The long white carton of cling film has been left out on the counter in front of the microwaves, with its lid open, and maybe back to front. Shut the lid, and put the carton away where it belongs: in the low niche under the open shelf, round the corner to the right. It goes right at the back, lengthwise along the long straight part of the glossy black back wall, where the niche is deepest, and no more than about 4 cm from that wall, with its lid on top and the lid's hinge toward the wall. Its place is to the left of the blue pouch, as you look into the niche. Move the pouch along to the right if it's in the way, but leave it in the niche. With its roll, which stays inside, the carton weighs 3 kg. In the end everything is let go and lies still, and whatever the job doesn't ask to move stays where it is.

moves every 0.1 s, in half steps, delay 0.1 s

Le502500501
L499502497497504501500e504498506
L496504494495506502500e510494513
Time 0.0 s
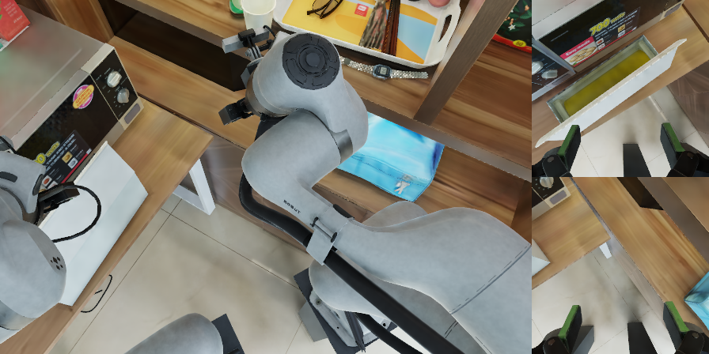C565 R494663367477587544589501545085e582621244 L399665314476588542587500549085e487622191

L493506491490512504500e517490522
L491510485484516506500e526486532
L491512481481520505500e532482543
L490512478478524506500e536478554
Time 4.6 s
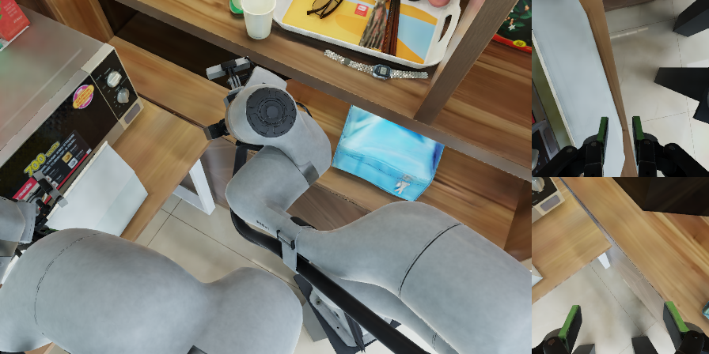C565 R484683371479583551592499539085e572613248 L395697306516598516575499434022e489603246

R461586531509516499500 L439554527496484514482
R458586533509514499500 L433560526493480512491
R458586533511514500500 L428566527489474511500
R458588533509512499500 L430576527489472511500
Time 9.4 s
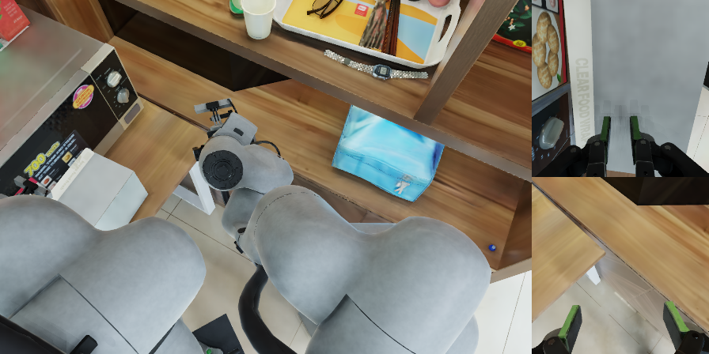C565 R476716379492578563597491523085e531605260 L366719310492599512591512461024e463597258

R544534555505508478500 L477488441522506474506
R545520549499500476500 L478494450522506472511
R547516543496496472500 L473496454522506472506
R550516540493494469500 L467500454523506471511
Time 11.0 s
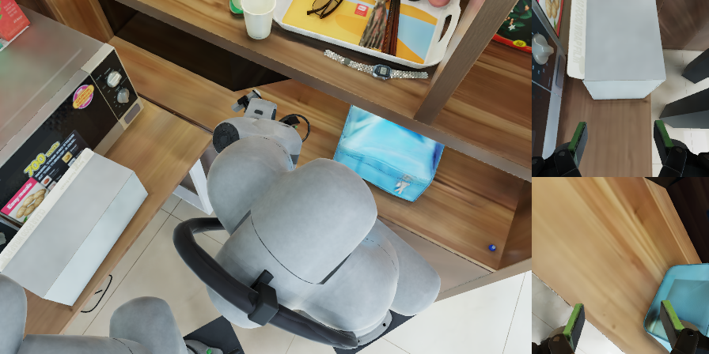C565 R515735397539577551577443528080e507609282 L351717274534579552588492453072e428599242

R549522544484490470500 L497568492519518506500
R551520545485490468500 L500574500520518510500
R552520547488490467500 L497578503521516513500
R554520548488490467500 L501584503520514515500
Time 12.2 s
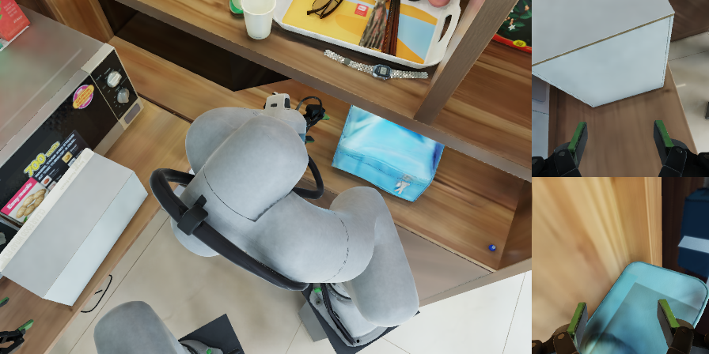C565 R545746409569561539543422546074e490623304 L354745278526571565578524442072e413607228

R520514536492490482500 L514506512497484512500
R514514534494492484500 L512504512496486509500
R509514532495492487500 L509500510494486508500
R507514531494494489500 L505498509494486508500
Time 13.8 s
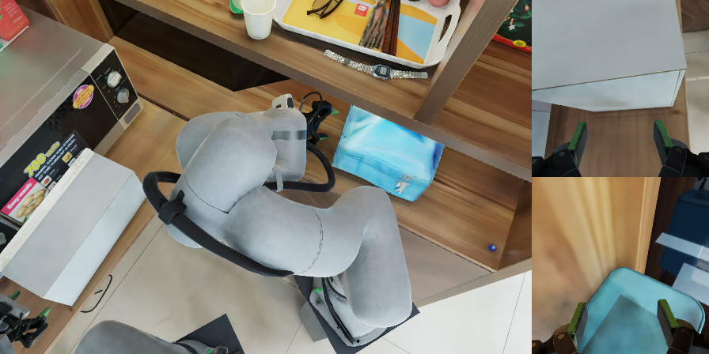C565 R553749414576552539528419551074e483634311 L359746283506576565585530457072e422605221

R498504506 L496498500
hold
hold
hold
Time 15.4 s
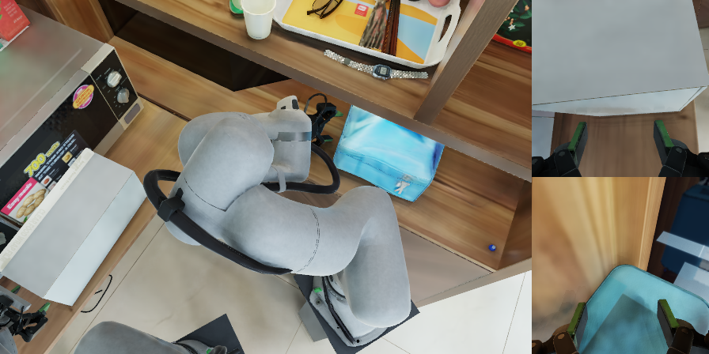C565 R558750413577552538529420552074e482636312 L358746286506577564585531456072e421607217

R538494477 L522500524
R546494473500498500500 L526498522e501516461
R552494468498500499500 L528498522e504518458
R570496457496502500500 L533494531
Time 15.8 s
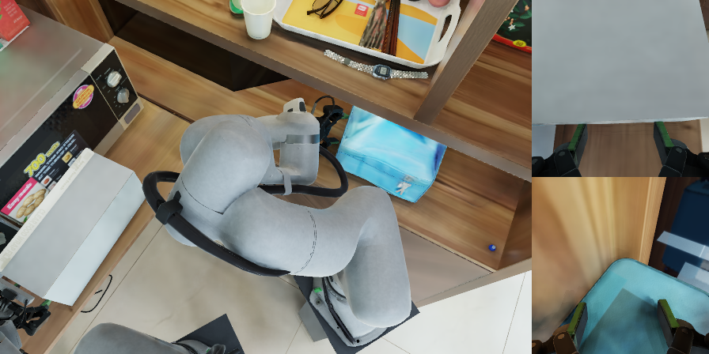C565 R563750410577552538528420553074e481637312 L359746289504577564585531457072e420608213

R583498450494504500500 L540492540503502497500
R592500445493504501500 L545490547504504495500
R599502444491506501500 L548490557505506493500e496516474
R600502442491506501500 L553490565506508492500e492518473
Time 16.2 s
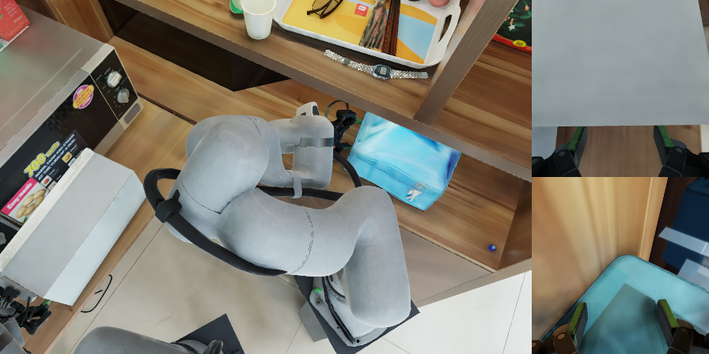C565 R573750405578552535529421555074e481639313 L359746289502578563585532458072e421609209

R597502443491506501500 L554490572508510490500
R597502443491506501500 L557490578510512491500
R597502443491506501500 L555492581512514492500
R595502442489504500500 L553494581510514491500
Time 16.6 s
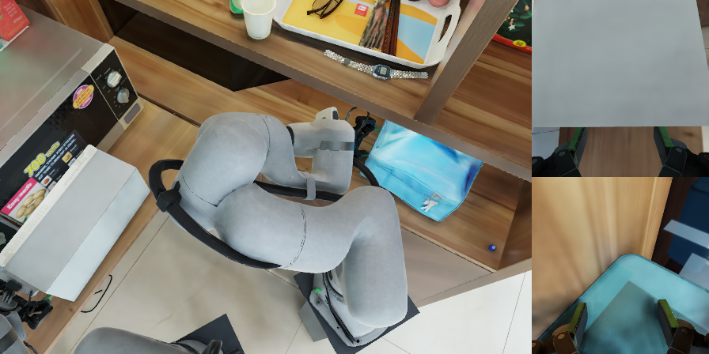C565 R586750398579553530531423556074e480643318 L360745292502578563584532457073e421611207

R598502441489504500500 L552496582509516493500
R598500441490504498500 L552498584508516492500
R596500440490506498500 L552498584508518492500
R596500440488506497500 L552498582508518492500e462524497
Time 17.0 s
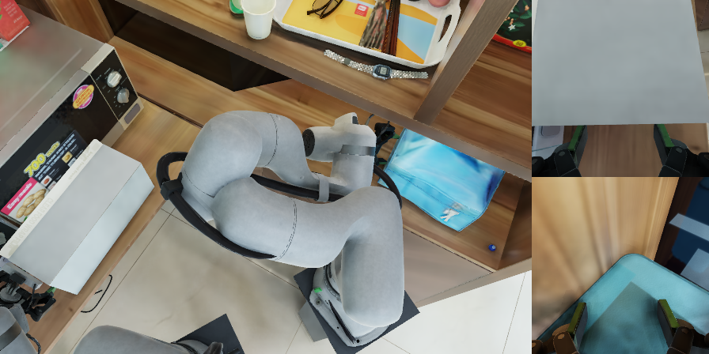C565 R599751391580554525532426559074e480650325 L361744297503577564583533455073e419612207

R597500438487506499500 L551498582508518492500e460524497
R594500440489506500500 L550500577508518492500
R589498442489504500500 L549502575509516493500
R581498445489504500500 L551502571508516492500
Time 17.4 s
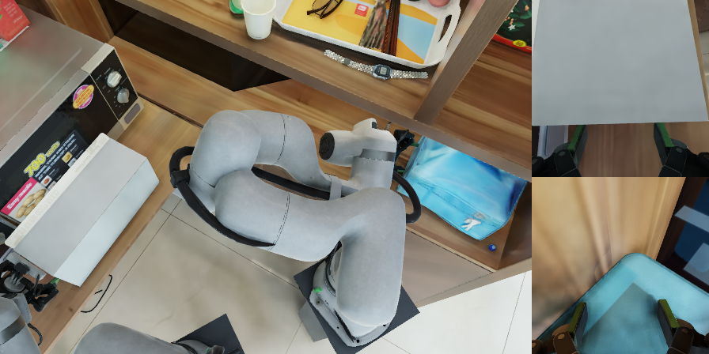C565 R612751385581555520533428561074e481660333 L362743302506577564581534452073e417613207

R556496458494502500500 L551502569508516492500
R534496471 L551502569508516492500
R485492489504506502500e497464486 L553502570508518492500
R446490504511510505500e494402456 L554502572506518492500
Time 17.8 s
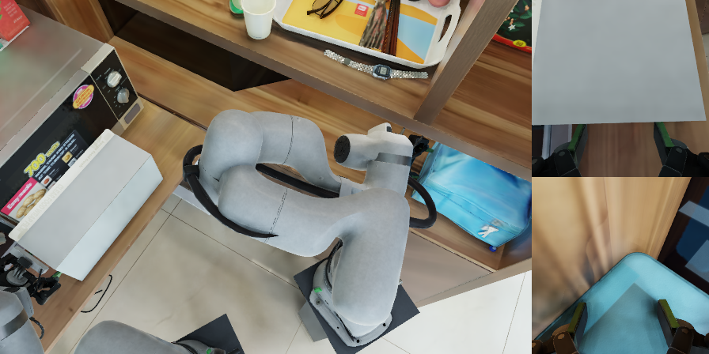C565 R620751380582554517533430563074e483667339 L363743306507576565580535451073e414614207

R415488512516514509500 L556502573506518492500
R419494508515512511500 L555504566506516492500
R407498505515514515500 L556504564506516492500
R408498498517518516500 L556504562506518492500
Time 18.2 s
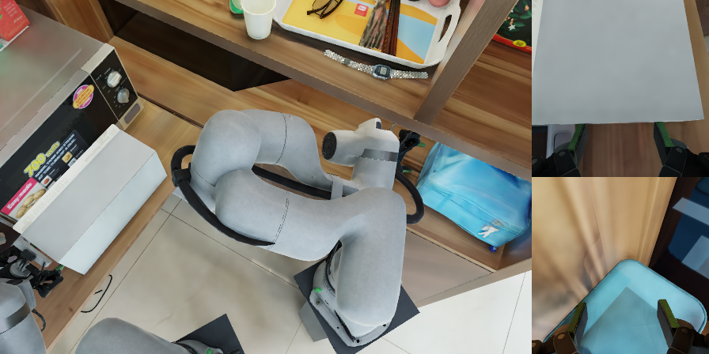C565 R612749385583552519533426559074e481658332 L364743311508575565578535449073e412615209

R401498498519522517500 L559504566506518492500
R421500493515518515500 L557504561506516492500
R415500497515518517500 L558504563506518492500
R414500499517518516500 L560504564506518492500
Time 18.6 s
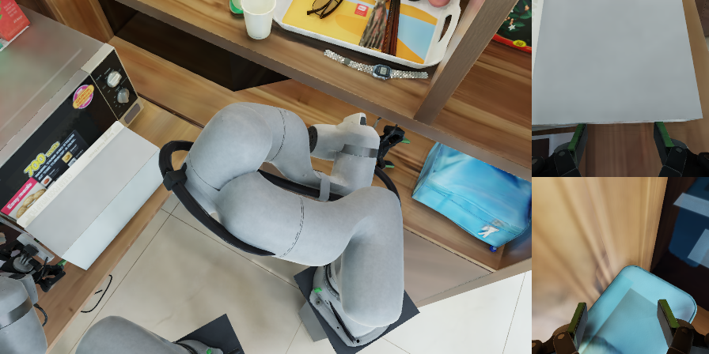C565 R601748387583553518538423551074e483642324 L365743314510575566577536448073e410616210

R407498505520520515500 L563504567505518493500
R426500502516516513500 L562504560505516493500
R421500502514516512500 L563504561505516493500
R419500503517518511500 L563504561506516492500
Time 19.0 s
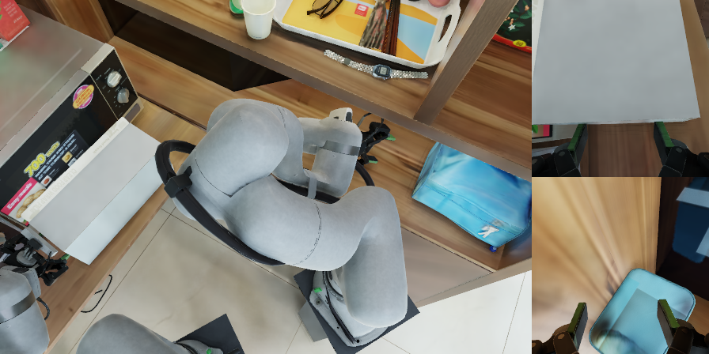C565 R589746390582555517544421542074e487631317 L367743318511574566576537446073e408617211

R407498509519520512500 L565504564506518492500
R424500505515516511500e540446477 L562504558506516492500
R422500506513516510500 L564504559505516493500
R420498506515518511500 L566504560505516493500
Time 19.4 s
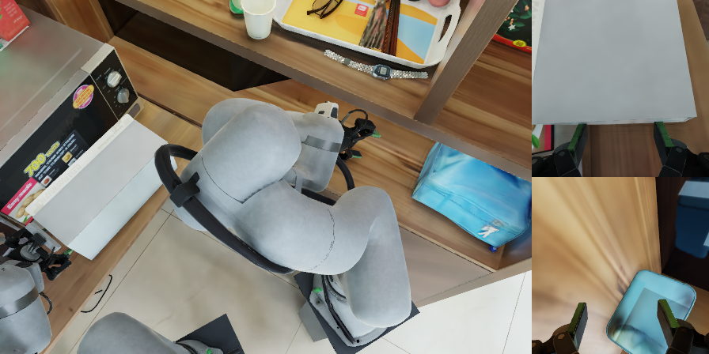C565 R578745393581556517549419533074e490625312 L368742321512574566575537445073e407618212

R409498510518518510500 L567504563505518493500
R428498507514514508500 L565504557505516493500
R425496508514514508500 L565504557505518493500
R423494507516516509500 L567504558505518493500
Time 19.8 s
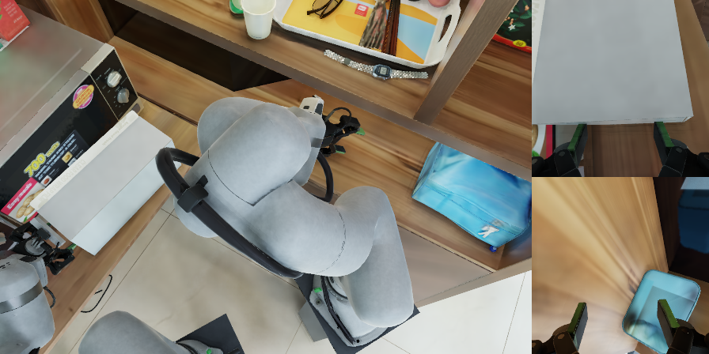C565 R567745396580558516553419525074e492621309 L370742325513573567573538444073e405618213

R413492512518518508500 L568504561505518493500
R430492508515514506500 L566504555505516493500
R427488504514508508500 L567504558505518493500
R424484501515506511500 L569504559505518493500
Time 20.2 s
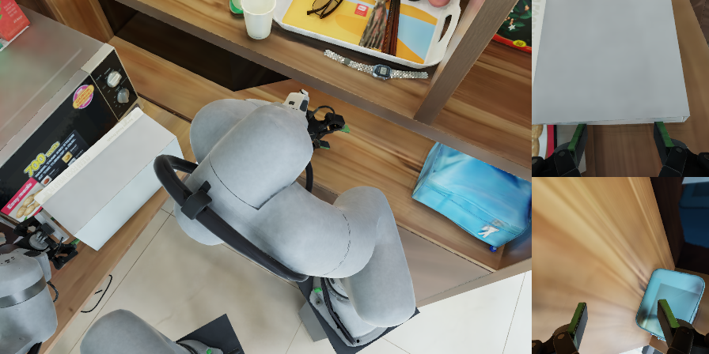C565 R555744399579559517557420516074e493620306 L372742329514573567572539442073e403619214

R416480498516504513500 L568504561505518493500
R416474493515502517500 L571506560505518493500
R422472489513498516500e533464451 L569506559505518493500
R429470483511496520500e541460448 L569506557505518493500
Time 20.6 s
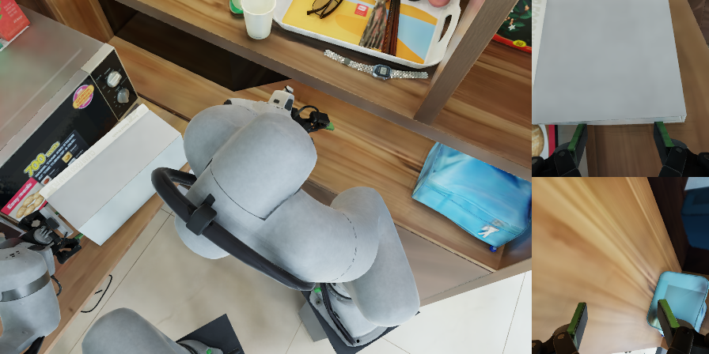C565 R542741400575563523562422512074e495618301 L374742332515572567570540441073e401620216

R436470478509492519500 L568506554503518493500
R439472470509488521500 L568506554503518493500
R442476463506486522500 L568506554503518493500
R442480463505482524500 L569506553503518493500
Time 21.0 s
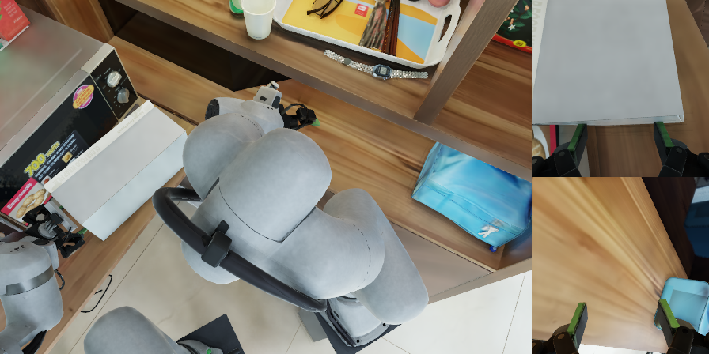C565 R531735400568566531566426512074e499613292 L376742336517572567568541440073e399621217

R443484461505480524500 L569506553503518493500
R444486464505480524500 L570506551503518493500
R445486464505478524500 L570506551505518493500
R447488465504478521500 L570506551505518493500
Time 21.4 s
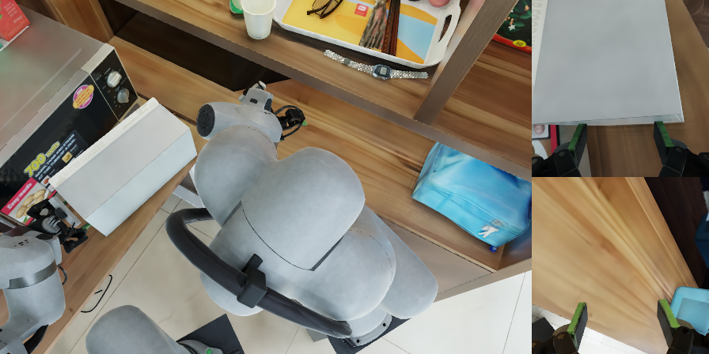C565 R521730397558571539572432516074e506609283 L377742339518572568567541438073e398622219

R455490468503480519500 L570506551503516493500
R468496472502484516500 L568506545503516493500
R480500476501486513500 L556508532503516493500
R487504479500488511500 L545510521503514493500
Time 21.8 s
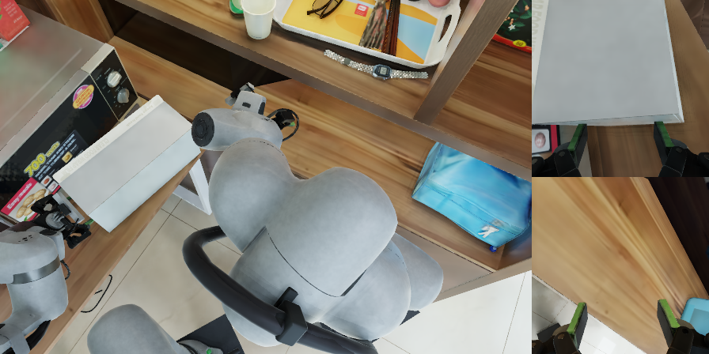C565 R512726394547574547576439521074e512607276 L379741342519571568566542438073e397623220

R492506482499490508500 L538512512503514493500
R496506483498492506500 L536512508501514492500
R500506485498492504500 L531514504501514492500
R500506485498492504500 L526514500500514494500e490512498
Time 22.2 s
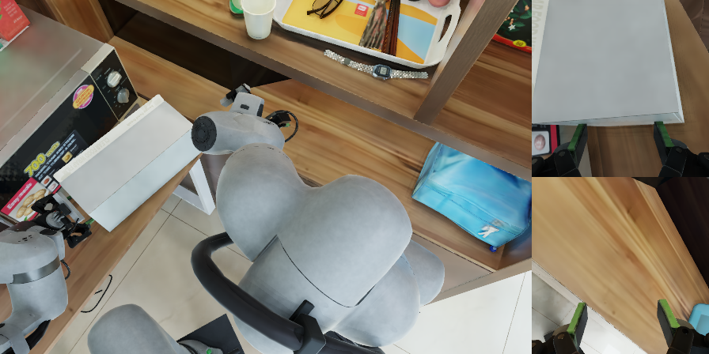C565 R508725393542576550578442523074e515606274 L379742342520570568566542438073e396623220

R502508486498492504500 L521514496500512494500
R504508486498492504500 L520514493500510494500
R508508486 L519514495501508492500
R512510488 L519512495499506493500
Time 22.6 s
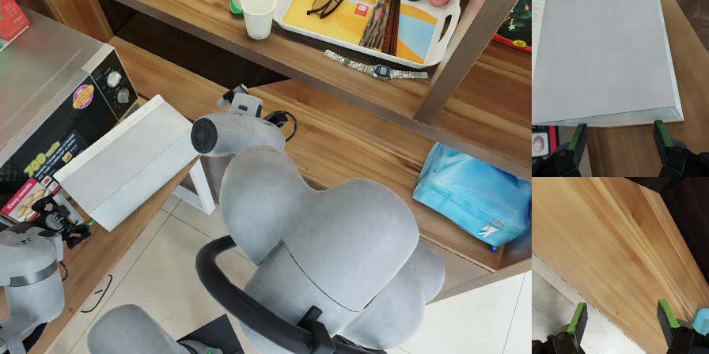C565 R506724392539576552579443525074e517606272 L379742342521570568564543436073e396624219

R515510489 L519510497499506493500
R517510490 L519510497498506495500
R517510490 L519510497498506495500
R517512490 L519510497498506495500
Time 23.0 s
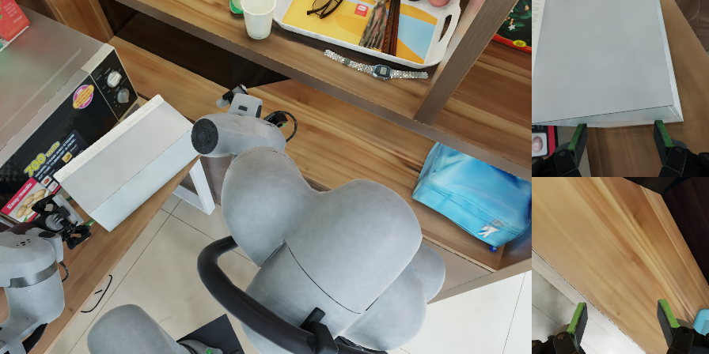C565 R506724392538577552579444526074e517606272 L379742342522570568564542436073e395625218

R515510491 L519510497498506495500
R509506493 L516508498497506497500
R505502498 L513506499
L513504501
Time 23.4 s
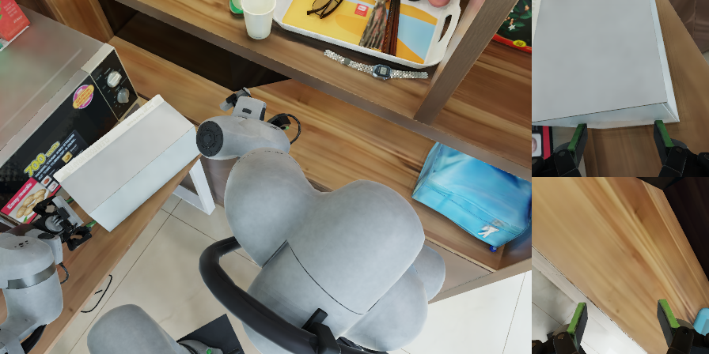C565 R508726390538577551579444527074e518605272 L380743341525569568564541435073e395625218

L512504503
R498498504 L512504503
L512504503
L512504503
L512504503
L512504503
L512504503
L512504503
L512504503
R478490495502494505500 L504506506500500500500
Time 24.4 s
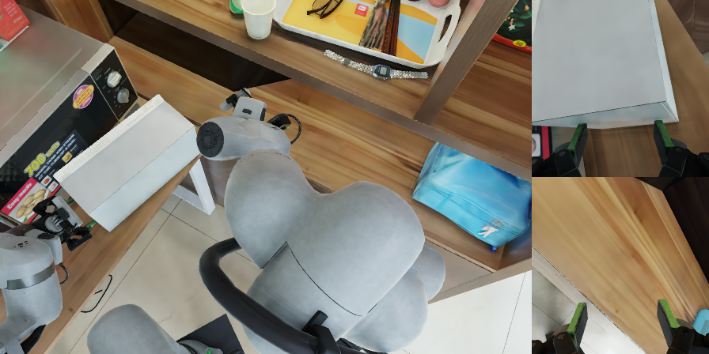C565 R508725391538577551578444527074e518605271 L380743341525569568564541435073e395625218

R458480491504488510500 L495508511500498500500
R442472484506482516500 L487512516500496500500
R438468478506478518500 L478512521501494503500
R439468475506478518500 L485506526502494501500
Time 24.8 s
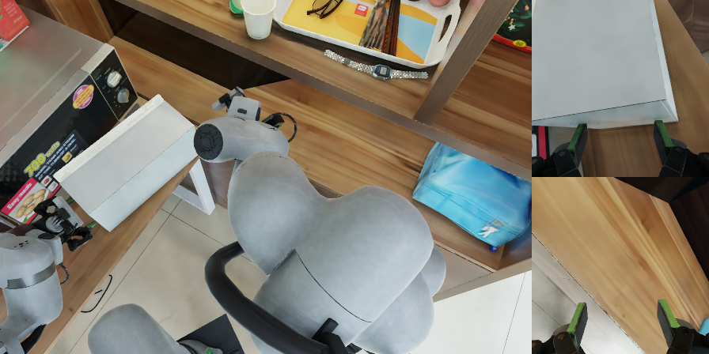C565 R501723390530577556579447531074e520605269 L380744341525570567564540435073e395626219

R442470472506478518500 L492500529502492501500
R444470473507480520500 L502494531504492502500
R446470473507480520500 L511490535504494502500
R456462471505482519500 L519486538504494502500
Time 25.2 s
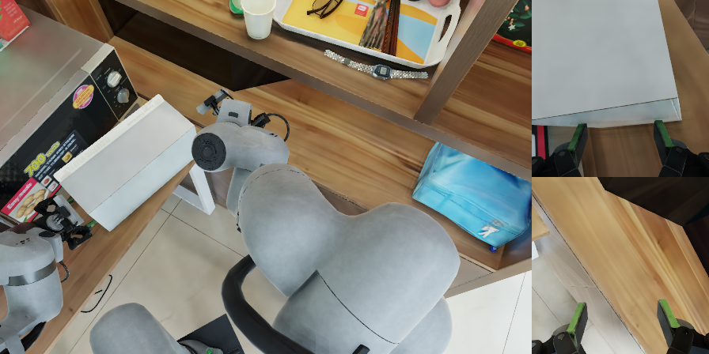C565 R489717387514577562579454540074e527605264 L379745342524570567564540435073e393626221

R465456470501484518500 L526484541504494500500
R480442466499488517500 L532482543504496500500
R491432464496492516500 L538480544505496498500
R508424460493496512500 L543478544505496498500
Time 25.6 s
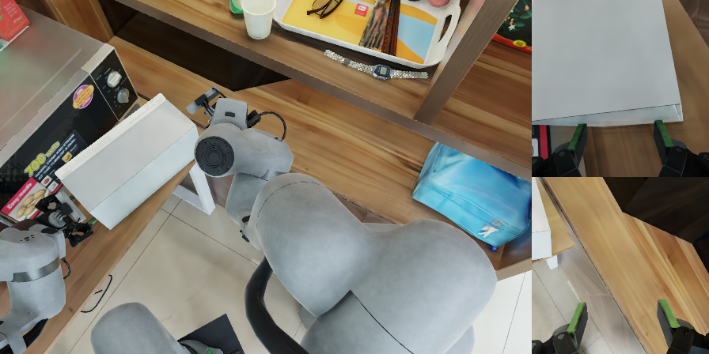C565 R482708384501577564580461546074e537605259 L379745344523571567564540435073e393626223

R522420457492500510500 L545478543505498498500
R527432461491502507500 L543480537505498498500
R534434460490504504500e607528456 L541482537505500498500
R538434460488504504500 L539484538505500498500
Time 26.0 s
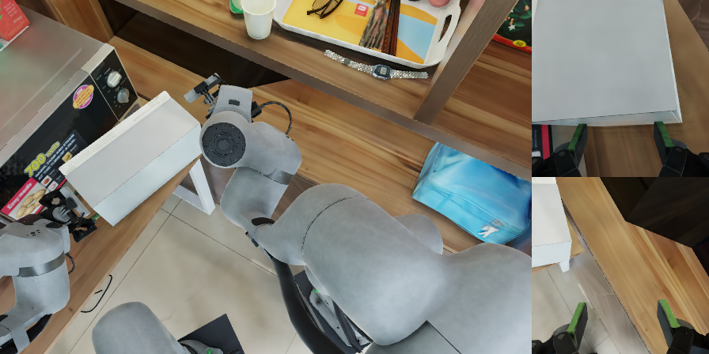C565 R483695381497578563581465547074e552607253 L382744347522571567564541435073e393626224

R536438461487504505500 L537484537505500498500
R534432460487504505500 L539486538506500496500
R532426459484504506500 L538486539506502496500
R529432462485504505500 L538486539506502496500
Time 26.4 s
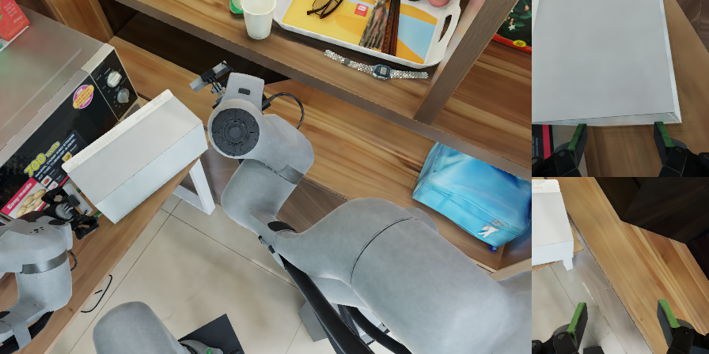C565 R487685377496579561583469546074e562611248 L383744348522571567564541435073e392626225

R528430459484504506500 L539486542506502496500
R526430459482502506500 L538486544506502496500
R525436461482502506500 L536486543506502496500
R523432460481502505500 L536488543508502497500
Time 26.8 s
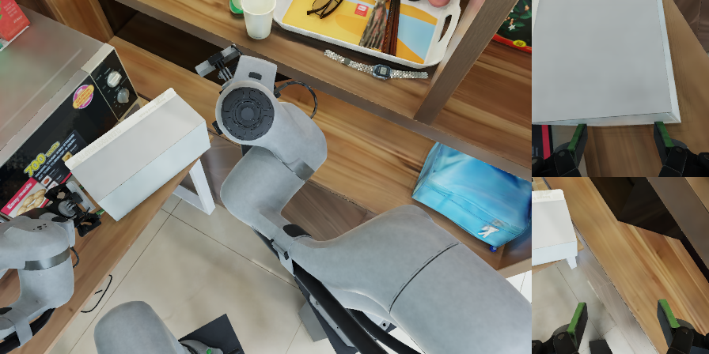C565 R492670373494581559585473545074e571617243 L385744350523571566563541434073e392626227

R524430458480502507500 L534488542508502497500
R521436461480500507500 L533488542508502497500
R519434460480500507500 L533488542508502497500
R519432458480500507500 L534488544508502497500
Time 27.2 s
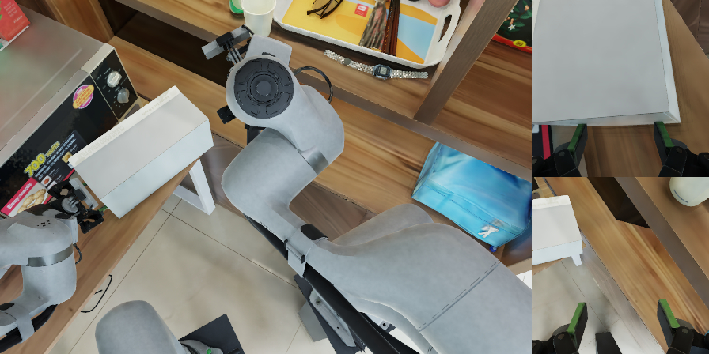C565 R495659370493582557587477544074e575620241 L386743352524571567562542433073e391626228

R516438461481500505500 L533488542508502497500
R516436461480498507500 L532490543508504497500
R516432461480498507500 L532490543508504497500
R515438463480498507500 L531490541506504496500
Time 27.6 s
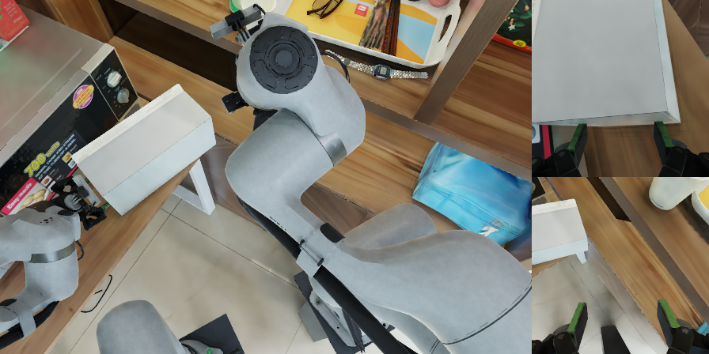C565 R498647366491584554588482543074e577623240 L387743354525570567561542433073e391627229

R515434463480498507500 L531490541506504496500
R516432461478498506500 L531492541506504496500
R515438465478498506500 L531492541506504496500
R515434465478498506500 L531492541506504496500
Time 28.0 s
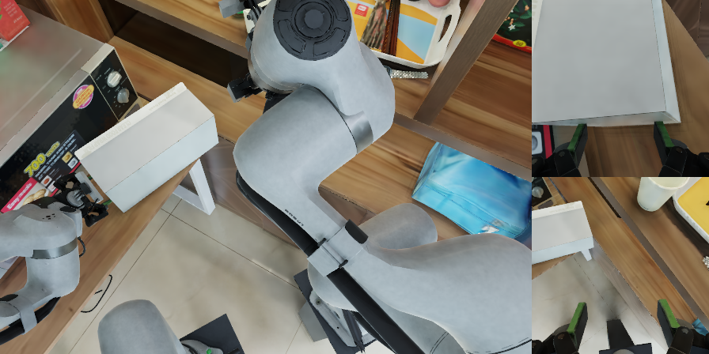C565 R502635362488585551589486543074e578623240 L389743357525570567560543432073e390627231

R514430467477498508500 L531492541506504496500
R510436470478498506500 L531494539506504496500
R510432472478498506500 L531494539506504496500
R508428475478498506500 L533494540508504497500
